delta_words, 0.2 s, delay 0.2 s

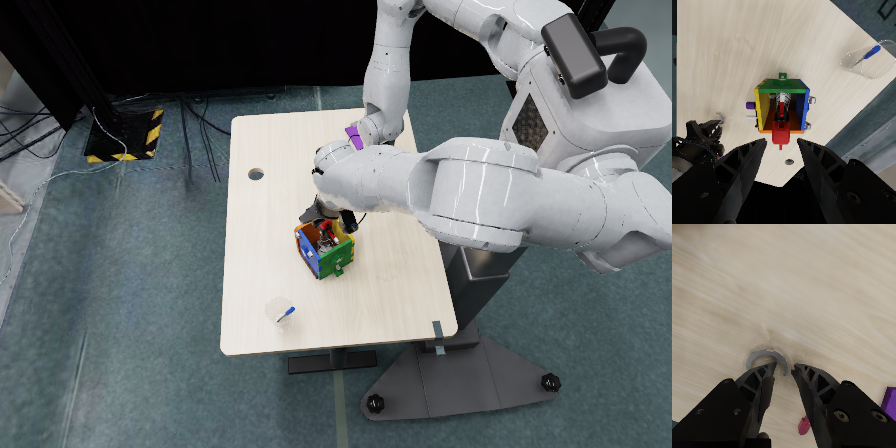R 115 1053 751, 0 100 0, -49 0 87, 25. L -27 840 510, -15 96 24, -84 0 -54, 38. Camera 1071, 0 86 50, 100 0 0

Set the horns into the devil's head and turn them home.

R down 4 tipaway 0 close 25 L right 0 open 1
